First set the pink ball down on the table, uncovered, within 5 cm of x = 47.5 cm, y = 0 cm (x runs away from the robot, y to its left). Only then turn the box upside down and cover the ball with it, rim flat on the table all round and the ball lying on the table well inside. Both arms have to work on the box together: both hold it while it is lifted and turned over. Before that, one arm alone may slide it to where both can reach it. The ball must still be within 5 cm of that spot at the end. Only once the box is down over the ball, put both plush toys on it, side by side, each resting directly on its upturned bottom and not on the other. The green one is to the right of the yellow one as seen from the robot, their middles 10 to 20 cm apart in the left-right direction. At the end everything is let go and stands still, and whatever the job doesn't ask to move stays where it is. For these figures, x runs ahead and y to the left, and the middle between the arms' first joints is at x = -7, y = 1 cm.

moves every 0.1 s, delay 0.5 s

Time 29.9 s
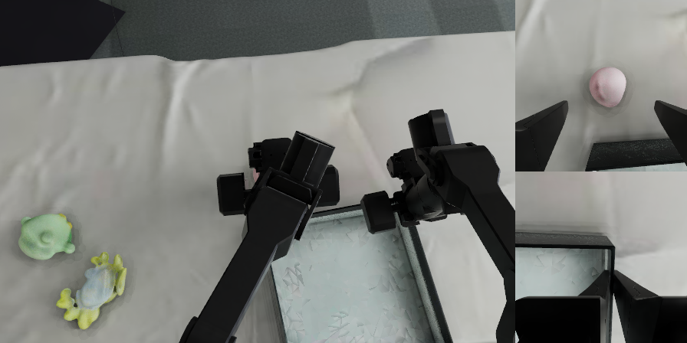C568 R566721314499600507598499522002 L508711326493585552599502510086

L496497469485497498500
L498497480490498499500
L500499492496499499500
hold
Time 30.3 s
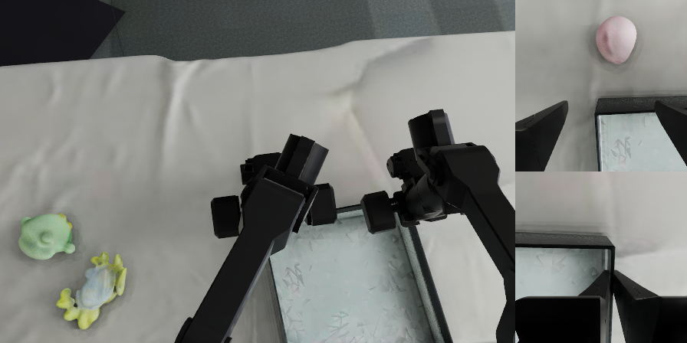C568 R566721314499600507598499522002 L506712312496596526599500514086

hold
hold
hold
R500500500499499500490 L500506500500500500460
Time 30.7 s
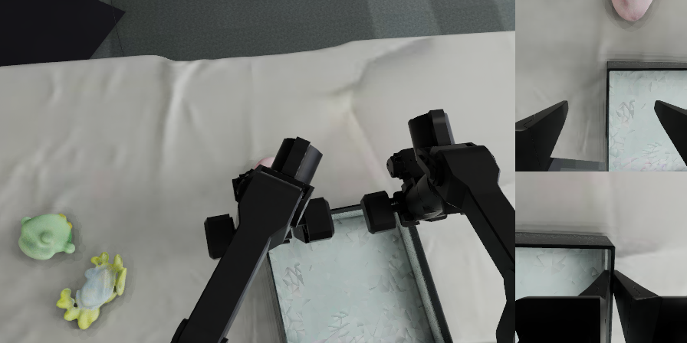C568 R566721314499600507598499522002 L505711301498600509598501518086

L499512500500500500460
L499515501500499500463
L500511501500500500484
L499511501500500500505
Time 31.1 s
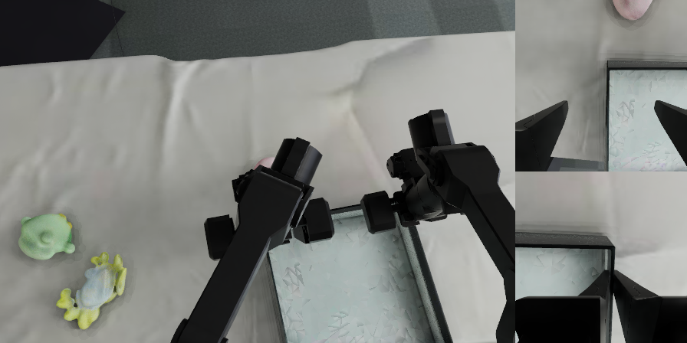C568 R566721314499600507598499522002 L505711301498600509598501518086

L499514500
L499516501
L499512501
L499505500500500500465
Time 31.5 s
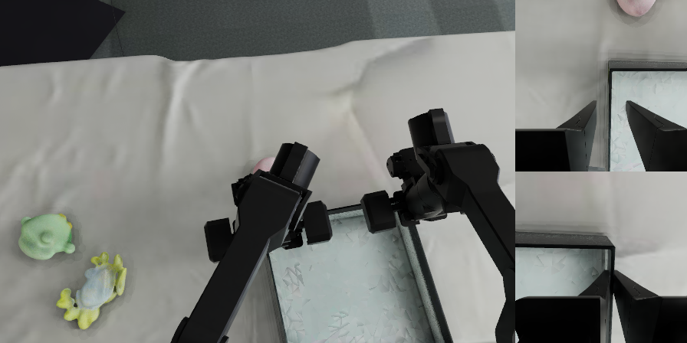C568 R566721314499600506598499522002 L505715301498600508598501519032

L500501500499500500465
L500500500500500500481
hold
hold
